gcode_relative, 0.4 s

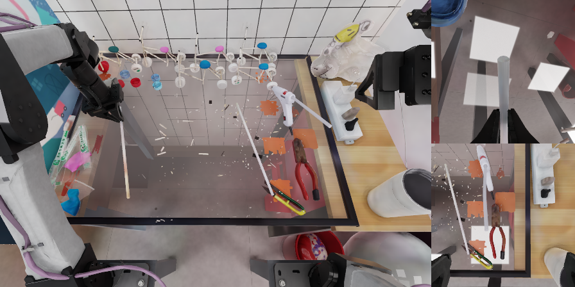R 272 -274 312, 45 0 -89, 1 -100 0, 90. L 407 275 33, -11 -18 -98, 27 -95 14, 6. Camera 60 -5 564, 45 -1 -89, 0 -100 1

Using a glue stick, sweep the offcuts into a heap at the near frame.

T2 G91 G1 X15.3 Y-14.1 Z1.8 A-0.8 B0.5 C25.6 S0.0
